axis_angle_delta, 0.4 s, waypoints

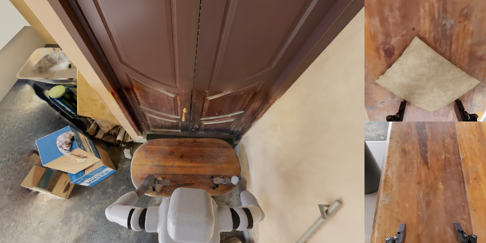R 226 -227 48, 0 72 -69, 100 1 0, 70. L 219 290 15, 0 7 -100, -100 -2 0, 70. Camera 59 23 1519, 48 0 -88, -1 -100 -1

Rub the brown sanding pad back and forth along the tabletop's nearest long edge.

right position: 0.0 0.0 0.0
left position: -0.1 -6.7 0.0; rotation: -0.82 0.25 -0.52 0.5
